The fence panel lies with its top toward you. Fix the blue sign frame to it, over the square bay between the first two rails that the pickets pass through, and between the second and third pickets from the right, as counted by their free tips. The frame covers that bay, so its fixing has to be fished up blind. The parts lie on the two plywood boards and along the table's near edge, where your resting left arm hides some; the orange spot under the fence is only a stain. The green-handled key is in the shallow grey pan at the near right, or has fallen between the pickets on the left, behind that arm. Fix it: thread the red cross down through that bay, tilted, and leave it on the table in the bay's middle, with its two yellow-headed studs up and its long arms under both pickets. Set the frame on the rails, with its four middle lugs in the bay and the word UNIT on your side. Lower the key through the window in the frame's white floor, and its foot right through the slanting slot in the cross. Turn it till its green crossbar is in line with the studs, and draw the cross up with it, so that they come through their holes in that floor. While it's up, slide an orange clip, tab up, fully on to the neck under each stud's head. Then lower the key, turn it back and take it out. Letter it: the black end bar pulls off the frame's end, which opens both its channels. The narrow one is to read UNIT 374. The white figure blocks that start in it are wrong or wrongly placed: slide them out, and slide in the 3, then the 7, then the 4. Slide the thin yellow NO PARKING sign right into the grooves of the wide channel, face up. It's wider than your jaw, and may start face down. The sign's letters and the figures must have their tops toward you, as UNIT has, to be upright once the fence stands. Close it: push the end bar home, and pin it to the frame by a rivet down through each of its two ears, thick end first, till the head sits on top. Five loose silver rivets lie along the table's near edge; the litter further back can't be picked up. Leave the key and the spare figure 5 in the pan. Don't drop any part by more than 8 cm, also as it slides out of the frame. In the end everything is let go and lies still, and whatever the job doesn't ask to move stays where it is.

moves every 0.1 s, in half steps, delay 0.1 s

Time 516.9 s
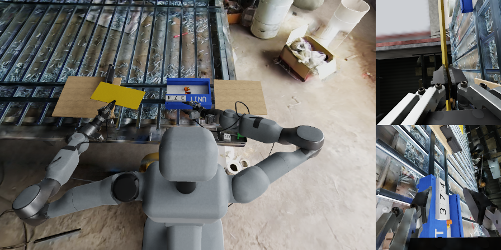C559 R500742431426535558501415552048e633688346 L406738437543500590500600500003e368703285

R516492463522500500500 L578498495500516500497
R516490465522500500500 L578498495500516500497
R518494463522500500500 L580498495500516500497
R518494465522502500500 L578498495500516500497
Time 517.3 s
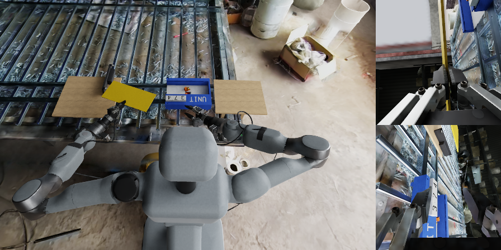C559 R504739424426523563501406535048e637692337 L421738436552500585500600500003e367701290

R518494465522502500500 L578498495500516500497
R518494465524500498500 L578498495500516500497
R521496466522500498500 L576498496500516500497
R517496471518500501500 L576500496498516500497
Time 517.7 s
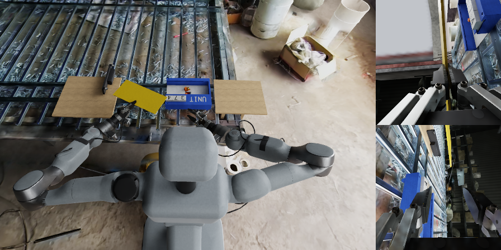C559 R509736416426510567500401514048e641694328 L438737435562499578500600501003e365697299

R516498475516502499500 L578500495498516500497
R515498477516502499500 L576500494500514500497
R509498480512500500500 L576500494500514500497
R508502487506500499500 L578502493498516498497
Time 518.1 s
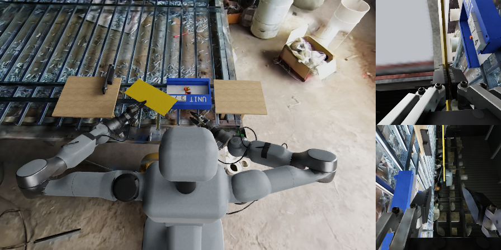C559 R511735412427502568500400503048e642695323 L451736435569500573500600501003e365693308

R507498491506500499500 L572500494498516500497
R503500495 L544502495500510500497
L536500496500506500497e508478535
L536502496500506500497e508478537
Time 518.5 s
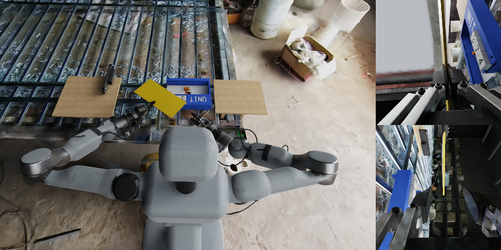C559 R512734411427500568500400500048e642696321 L462736434575500567501600500003e366689318

L537498494500508500497
L530500497500506500497
L524500498
L520500499500504500497
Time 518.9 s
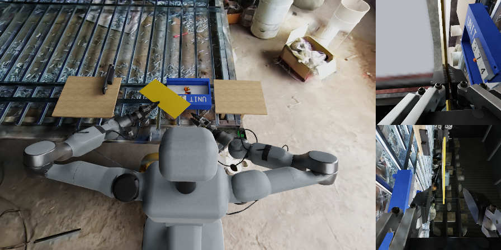C559 R512734411427500568500400500048e642696321 L469736434577500564500600500003e368686323

L520500497
L518500497500504500497
L518498497500504500497
L518498499500504500497
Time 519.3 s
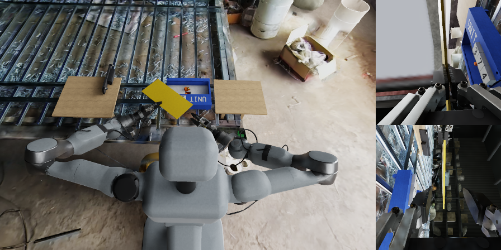C559 R512734411427500568500400500048e642696322 L472736434579500562500600500003e368685326

L510500500
hold
hold
hold
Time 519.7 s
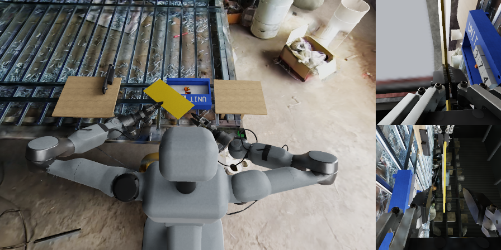C559 R512734411427500568500400500048e642696322 L473736434579500561500600500003e369684328

hold
R493500505500500500486
R486502512500500500486
R475502522500500500490
R472502527
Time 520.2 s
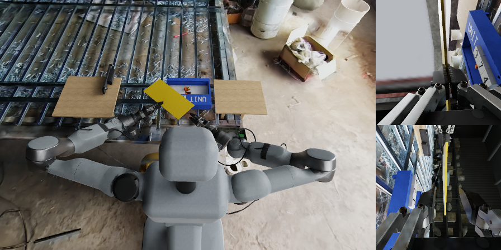C559 R510735413427500568500400500036e641696325 L474736434579500561500600500003e369684328

R481498517
R485498517
R483500519
R483498517
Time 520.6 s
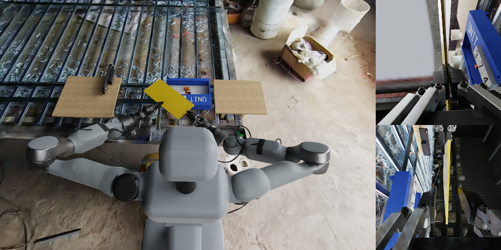C559 R505735417427500568500400500035e639696334 L474736434579500561500600500003e369684328

R490498512
R491498510
R491500510
R490498512
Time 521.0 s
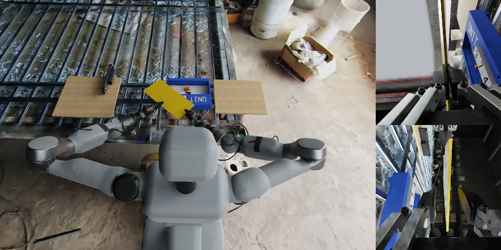C559 R503735419427500568500400500035e637697338 L474736434579500561500600500003e369684328

R490498512
R490498512
R495498507
R498498502502500500465
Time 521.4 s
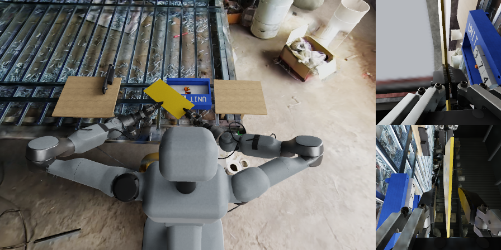C559 R501735421427500568500400500035e636697341 L474736434579500561500600500003e369684328

R500498502500500500465
R500500500500500500478
hold
hold
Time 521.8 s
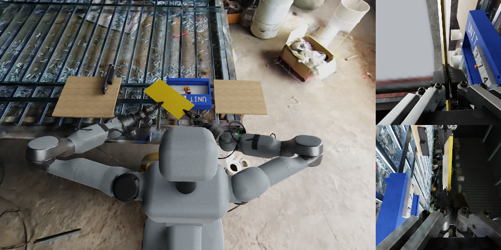C559 R501735421427500568500400499003e636697341 L474736434579500561500600500003e369684328

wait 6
L500498500500500500514
L500498500500500500512
L500500500500500500510
R500496502
R500494502
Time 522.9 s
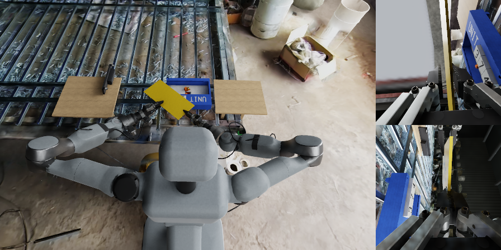C559 R501736421427501568499400500003e636697341 L474735434579499561500600500015e369684328

R500496502
R500496502
R500496502 L500502498498500500515
R500496502 L500502498498500500515
R500494500 L500500498500500500510
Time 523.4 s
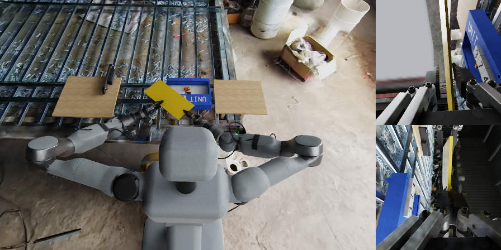C559 R501736421427501568499400500003e636697341 L473736434579500561500600500023e369684328

R500494500
R500496500
R500496500
R500496500
R500496500 L492502491500502500511
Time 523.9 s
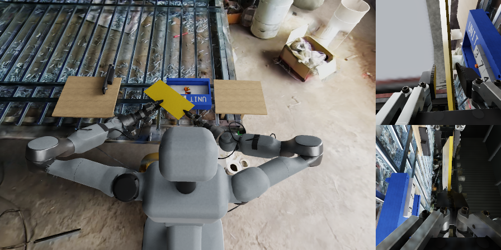C559 R501736421427501568499400500003e636697341 L473736434579500561500600500029e368685326

R500496500 L486502486500502500511
R500496500 L470500481500500498507
R500496500 L466500477
L477502484
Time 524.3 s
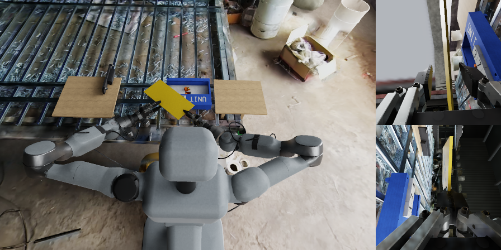C559 R501736421427500568499400500003e636697341 L468736430580499560501600500039e367687321

L482498487500500500511
L481498483500500500511
L479500485500498500507
L486500486
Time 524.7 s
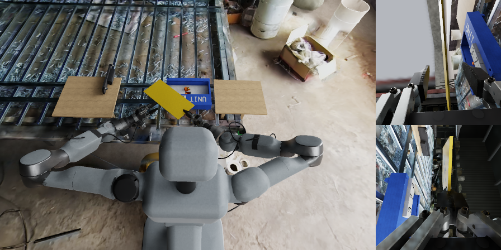C559 R501735421427500568499400500003e636697341 L465736427579499561501600500048e366689315

L488500490
L489500492
L488500490
L493500493
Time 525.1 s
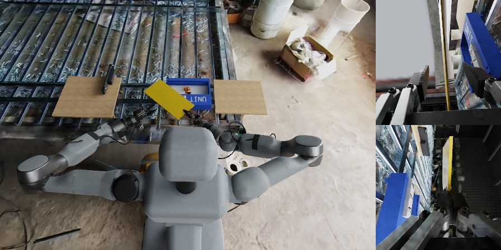C559 R501735421427500568499400500003e636697341 L462736425579499561501600500049e365692310

R500500500495500505498 L501500496
R500500500489500510498 L507500493500502502500
R500502500484500515498 L505502495
R500502500479500520498
